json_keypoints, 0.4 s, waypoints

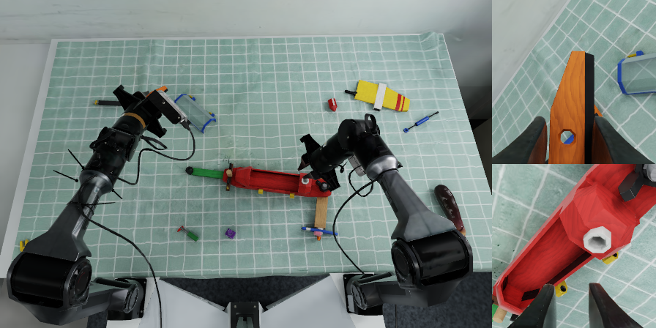R 285 -160 134, 0 31 -95, -88 -46 -15, 19. L 450 230 217, 80 -5 -60, -49 -61 -62, 25. Camera 6 0 928, 36 -1 -93, -2 -100 0
{"right": {"points": [285.9, -197.2, 248.5, 302.5, -151.1, 137.2, 268.5, -168.7, 131.6]}, "left": {"points": [353.5, 235.7, 288.2, 438.6, 216.4, 202.8, 460.9, 243.9, 230.6]}}

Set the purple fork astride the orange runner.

{"right": {"points": [264.2, -173.8, 240.4, 275.4, -101.2, 143.7, 236.9, -105.0, 144.0]}, "left": {"points": [279.7, 176.3, 274.1, 369.0, 136.8, 202.4, 387.4, 144.2, 228.8]}}
